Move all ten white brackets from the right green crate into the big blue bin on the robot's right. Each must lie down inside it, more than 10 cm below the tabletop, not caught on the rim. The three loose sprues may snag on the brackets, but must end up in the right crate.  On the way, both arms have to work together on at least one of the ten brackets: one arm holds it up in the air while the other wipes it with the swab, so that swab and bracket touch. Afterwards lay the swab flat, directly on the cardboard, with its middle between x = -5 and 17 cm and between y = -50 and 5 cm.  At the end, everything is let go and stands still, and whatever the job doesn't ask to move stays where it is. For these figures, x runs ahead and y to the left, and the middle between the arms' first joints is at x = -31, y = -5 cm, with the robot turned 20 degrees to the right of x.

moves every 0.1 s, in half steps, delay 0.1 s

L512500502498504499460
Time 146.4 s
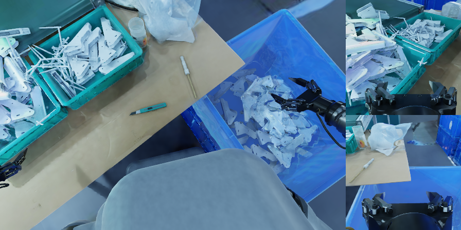C577 R591680317451558565581503558088e622649180 L380682269511561579599502484088e415642130

L526502505499508497460
L553504512496516494460e477450505
L575506516494522492460e467434510
L602510518490530492472
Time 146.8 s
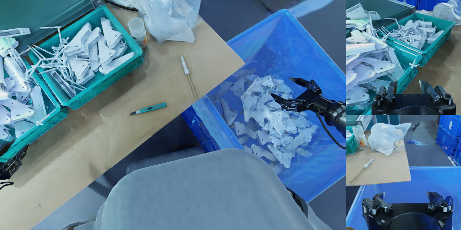C577 R591680317451558565581503558088e622649180 L387682271519561577597499476040e412638132

L621510523488536487485
L636508528488542485500e422456553
L640510530488542487500e415454568
L641512526488544487500
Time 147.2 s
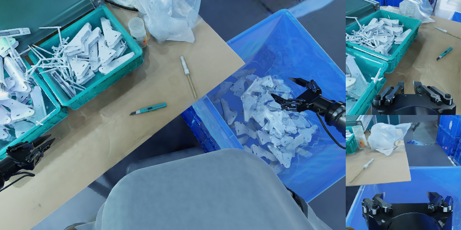C577 R591680317451558565581503558088e622649180 L413684276544564563587487453019e399630140

L643510527488544485500
L641510528488540485500
L639510527488538487500
L636512528487532489500
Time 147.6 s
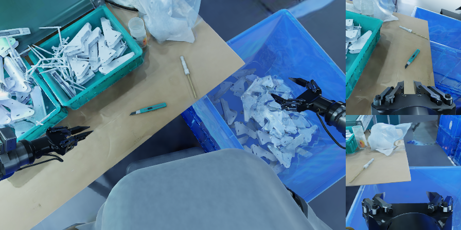C577 R591680317451558565581503558088e622649180 L442686282566563541568475431019e381627162

L631512531486528491500
L628514534486520493500
L625514537485512495500
L623518536484502499500
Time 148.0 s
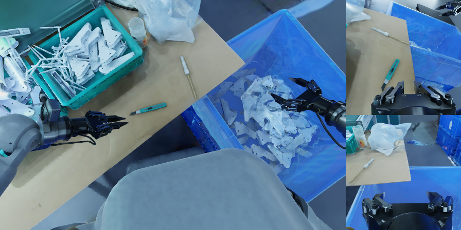C577 R591680317451558565581503558088e622649180 L467687289575561525554465424019e369627189

L619520541483494500500
L619518541483482507500
L613520548482472511500e534468664
L611518547480460514500e555448676
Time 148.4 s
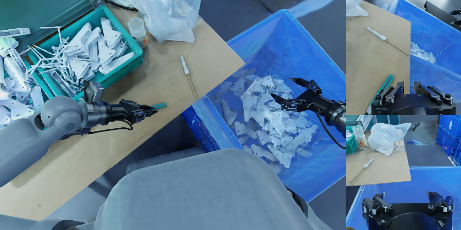C577 R591680317451558565581503558088e622649180 L490691299572565523560456433019e369628221

L594526547481450523500
L577522540483448526500
L567516534483448524500
L551512541488446523500
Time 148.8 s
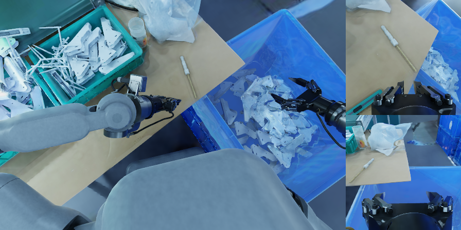C577 R591680317451558565581503558088e622649180 L510697311548580538588460473019e388619261

L545512541488448523500
L538508537489454519500e625528590
L534504537492458518500e612544569
L532508524492464512500
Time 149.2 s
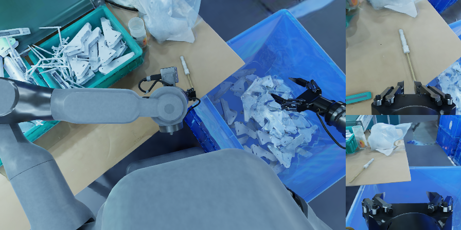C577 R591680317451558565581503558088e622649180 L516699318520588543596474508019e412617282

L527506520492472510500
L513506517495480507500
L509500516499486504500e532518511
L502500507499494504500e513520506
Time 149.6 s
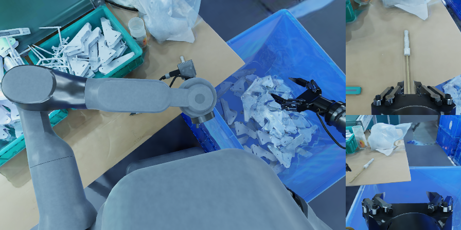C577 R591680317451558565581503558088e622649180 L521701321505591541594482529019e428620290

L504502499
hold
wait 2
L501510504
L500518511498502499500
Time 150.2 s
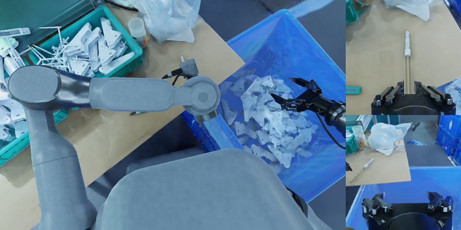C577 R591680317451558565581503558088e622649180 L521701322502591541593484532019e430623290

L501532515498506499500
L498542518
L497542516
L497538514e498532499
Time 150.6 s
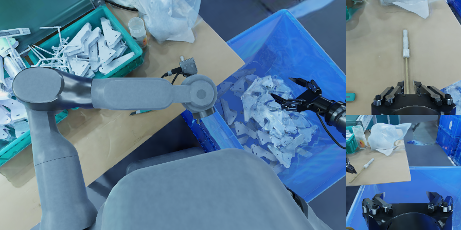C577 R591680317451558565581503558088e622649180 L522707325504592540594483529019e430626290

L500528511e498528499
L501522504
L501512504
L499506502
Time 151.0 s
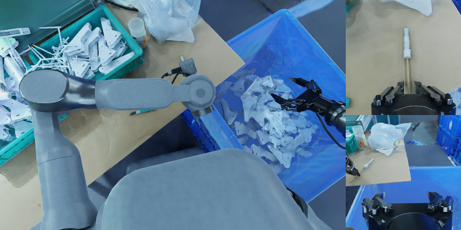C577 R591680317451558565581503558088e622649180 L522712327504592540594484529019e430630291

hold
hold
R500500500500500500460 L500502500500502500481
R498500499500500500460 L500500500500502500481
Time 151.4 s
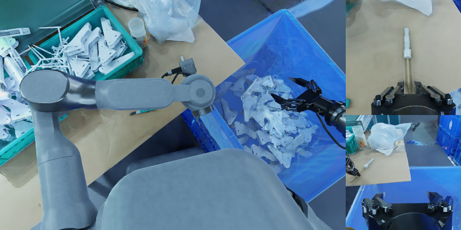C577 R591680317451558565581503558088e622649180 L522712327503592540594484530019e430630291

R497500501500500500460e508458494 L498498499500500500490
R497500501500500500460e510444495
R487504500499496497469
R475500504499492496482 L500498500
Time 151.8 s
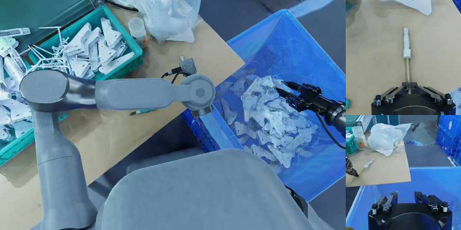C577 R591680317451558565581503559027e624643180 L522712327504592540594484529003e430630291

R447496513503482492494e531460534 L498484499
R428494519504476489500e540450550 L498472499
R397496523503466484500 L480450502506512500497
R378492529505460480500 L461436501512522502497
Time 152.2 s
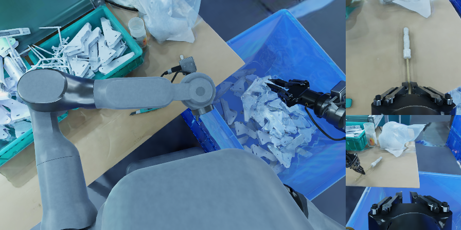C577 R582680320447559561574498567015e629637186 L522710327504592540594484529003e430629291

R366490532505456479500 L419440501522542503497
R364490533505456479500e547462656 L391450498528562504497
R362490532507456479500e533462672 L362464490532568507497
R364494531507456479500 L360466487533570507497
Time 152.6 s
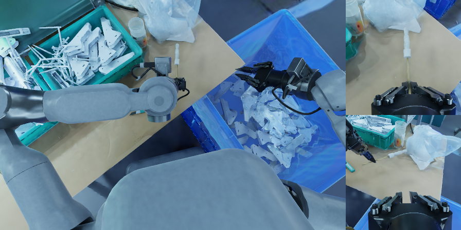C577 R556677327440566546550486586015e640631214 L507698329516585550599484496003e406622279

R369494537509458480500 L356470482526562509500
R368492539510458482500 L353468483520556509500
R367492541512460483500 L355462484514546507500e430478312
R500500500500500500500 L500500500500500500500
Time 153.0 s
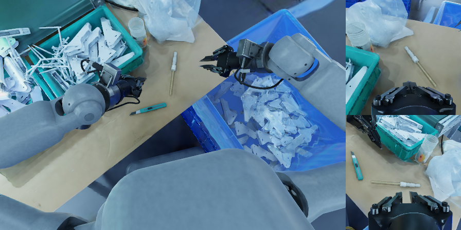C577 R523676335438573529513473596015e639627254 L478689327541574553582496442000e374621239

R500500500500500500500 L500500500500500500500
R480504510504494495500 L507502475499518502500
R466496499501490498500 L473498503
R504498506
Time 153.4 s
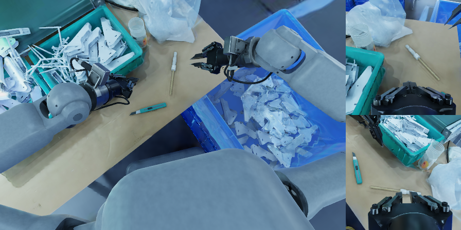C577 R519676336438574527508472596015e636626262 L475689327542574552579497439000e372619232

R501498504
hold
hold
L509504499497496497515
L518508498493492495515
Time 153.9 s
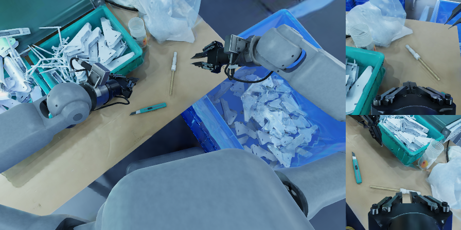C577 R520676336439574527508472596015e636626262 L475689327542574552580497440001e373618233

L538522494489482494512e522472552
L554530496486474493500e535468576
L568540486487466500500
L579540487491460501500
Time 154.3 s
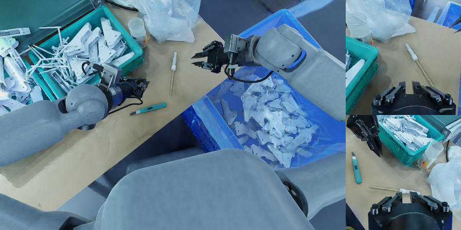C577 R520676337439574527508472596015e636626262 L482692326539576552587489452013e376615242

L583540474496466505500
L570534482504468512500
L557526482506478513500
L546520484504484512500
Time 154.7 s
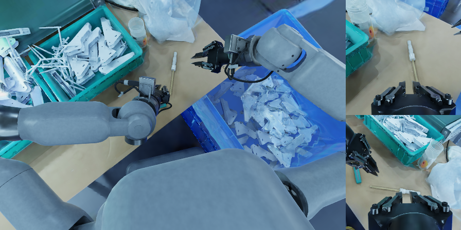C577 R520676337439574527508472596015e636626262 L496700324515578561598494483013e397615271

L525512494506486508500e580478551
L520508496504492506500e561468532
L503502503502496505500
L501500504
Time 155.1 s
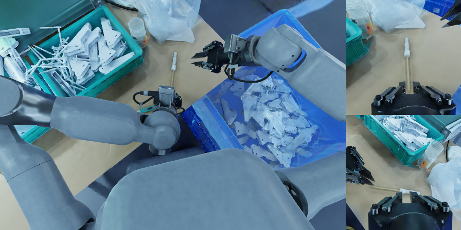C577 R520676337439574527508472596015e636626262 L501702322506577564600500491013e412613282

L499500504
hold
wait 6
L499506508
L500514517
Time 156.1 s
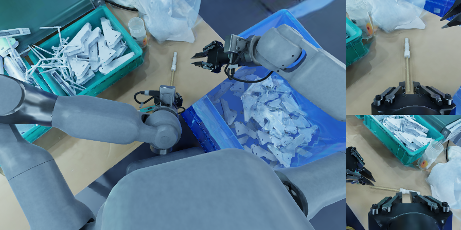C577 R520676337439574527508472596015e636626262 L501703322505576564600500491013e413613282

L503524527
L505534534e516498508
L502534530e516498508
L496528528
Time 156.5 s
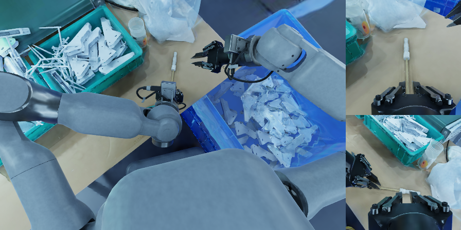C577 R520676337439574527508472596015e636626262 L502708328506577564600500491013e415614283

L501522522
L502520513
L502510505
L502504501
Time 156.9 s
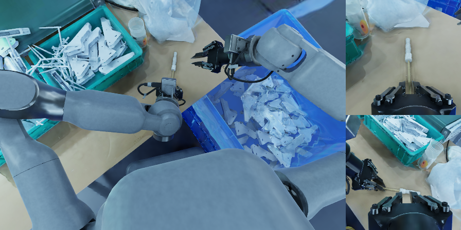C577 R520676337439574527508472596015e636626262 L502712332505576564600500492013e416615284

hold
hold
L503500499500502500486
L502498501500502500486
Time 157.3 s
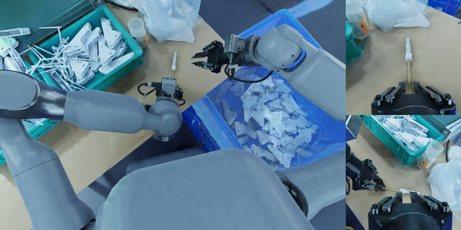C577 R520676337439574527508472596015e636626263 L502712332505576564600501492010e416615284

L500498500500500500493
R497500501
L500496500
L500496500
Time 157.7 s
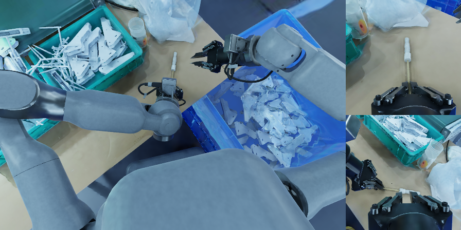C577 R519676337439574527508472596015e636626263 L502712332505577564600501491003e416615284

L500484500
R498500499 L497472501
L484448499501510503497
R498500499 L470432494501518503497
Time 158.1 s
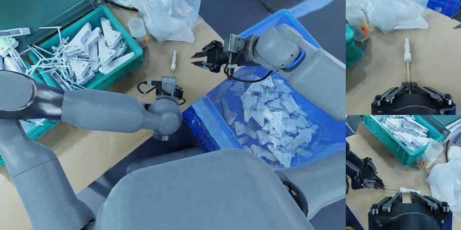C577 R519676337439574527508472596015e636626263 L501709332506577564599501490003e413613281

R498500499 L434428488501536503497
R498500499 L404434479501554504497
R486500504503498499500 L373440475501558509497
R475502506505494498500 L368440473501560509497
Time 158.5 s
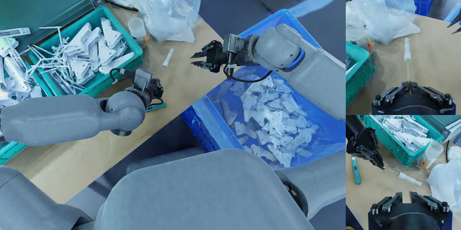C577 R518676337439574527508472596015e635626264 L488695329524577559590505457003e391604259

R451502513510488497500 L364440476500550506497
R431502521514484496500 L359438479497542503497e444502332
R405506524517476493500e448472590 L356432482493530502497e473486359
R388506531522472493500e430466603 L348428479491524501497e486486381
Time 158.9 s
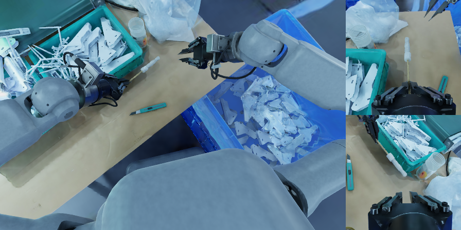C577 R509676340438574528501465594015e631625273 L468686323540579547570507429003e374603227

R377504538528470493500 L345422482490514499497e492490400
R372508538528470493500 L349422483488504498497e499492423
R370512538532470494500 L360424489489494496497
R371514542533470497500 L371428487489490496497
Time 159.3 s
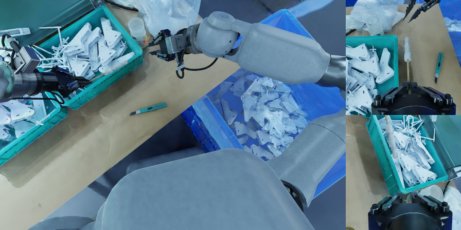C577 R479676348435571529476445580015e612620296 L437671316546583532560498420003e372601207

R374520541538468500500e404492564 L379432490489486496497
R375522548545468505500e409502553 L389436489487484495497
R391532545545472509500 L404446490488484498497
R401538542546474514500 L414454491490486499497
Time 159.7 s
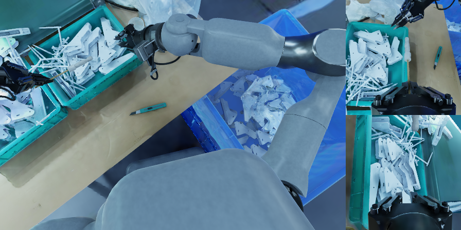C577 R451679358426558533462423551015e592620310 L414659312547584527566487426003e374596202

R420546536533482509500 L433462492492488497497
R430542531521488507500 L444470495494490498497e521456501
R443530529513492505500 L463478496496492499497e524450504
R457534525506496500500 L470486496496494501497
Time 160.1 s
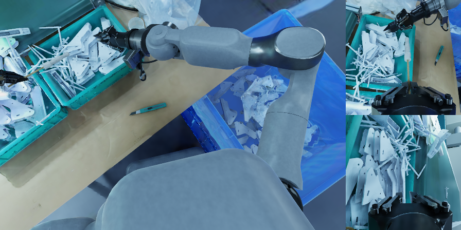C577 R434685364417544535464411526015e579626315 L402652310547585525570481431003e377590202

R473522518 L486494497
R483518511 L495498502
R494510506 Le513476500
R498506499 Le513478500
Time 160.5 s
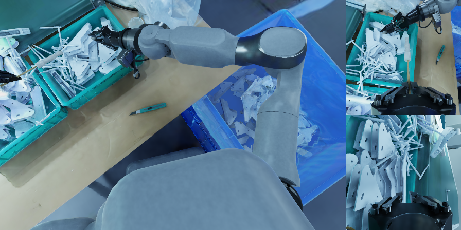C577 R428689368417543535464410524015e572629317 L399650310547585525571480433003e379586202

R502504501 L496500499
R503504499
R503504499
R501504498
R501504498
R503504499
R503504499
R501504498
R501504498
R503504499
R503504499
R494510500
R486516504
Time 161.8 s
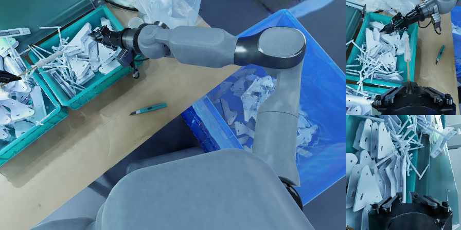C577 R428689368417543535464410524015e571629317 L399650310546585525572480433003e380583203

R474522508
R470526513499498502500
R470524513
R476524515e463496504
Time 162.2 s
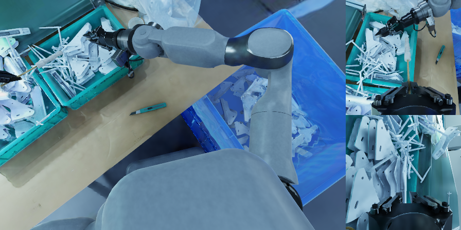C577 R422692369416542534464410524015e565631318 L399650310546585525572480433003e380583203

R480514510e467488503
R488512511
R495506507
R499506502
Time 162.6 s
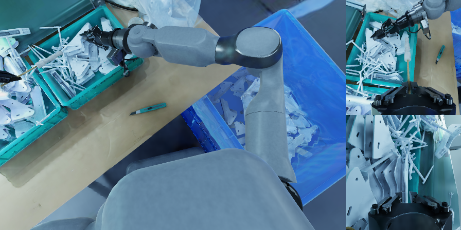C577 R418694371416542534464410524015e560631318 L399650310546585525572480433003e380583203

R503506499
R503506499
R501506496
R501506496
R503506497
R503506497
R501506496
R501506498
R503506499
R503506499
R503504497
R503504497499500497485
R503504497499500497485
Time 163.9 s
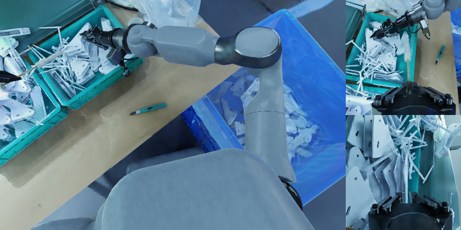C577 R418695372416542534464410524011e560631319 L399650310546585525572480433003e380583203

R503502499500500500493
R503504497
R513500498506498500500
R525494500512498502500
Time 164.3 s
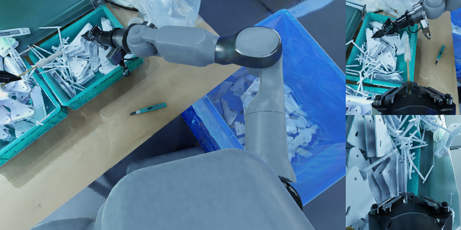C577 R418694372416542535464409523002e560631318 L399650310546585525572480433003e380583203

R535490502516498503499
R539486499518498502499e533476497
R541484497518496502499e533474497
R539480497520496503499
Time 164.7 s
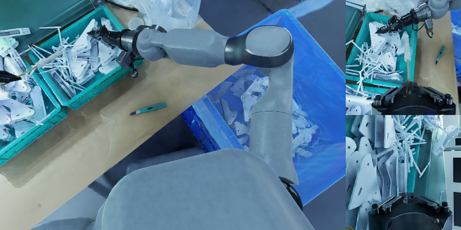C577 R425691373415535538467406511002e567628318 L399650310546585525572480433003e380583203

R548478496515498499499
R549472487511496498499
R543460487502498505499
R537462485492500512499
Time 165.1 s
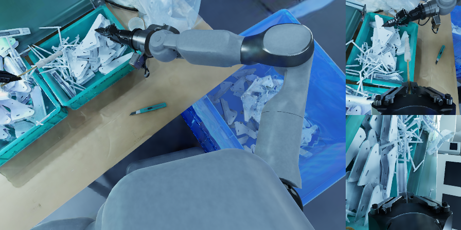C577 R434685372414530540467405501002e575624316 L399650310546585525572480433003e380583203

R524470487492498512499
R513478492495500509499
R506490494
R502498494
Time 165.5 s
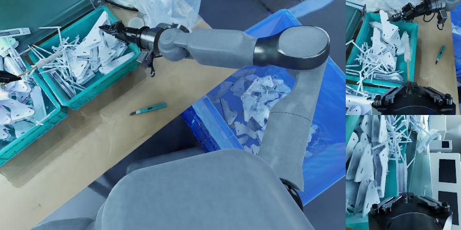C577 R439680371412526540474404505002e582624314 L399650310546585525572480433003e380583203

R501502496
hold
R505498487 L506506506499502502497
R509494475499498502499 L512514513499502504497
R515486452498496506499 L528530523495506507497
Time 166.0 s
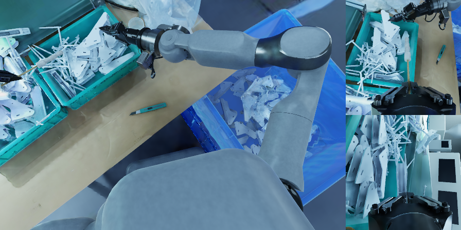C577 R439679370412526540474404505002e583624314 L399651311546585525572481433003e380583203

R522482438497494508499 L538540532493508508497e536450561
R520484435498494506499 L538540530494508506497e543444566
R518486443499496504499 L524542521491506507497
R511490457499496504499 L516532514494504506497
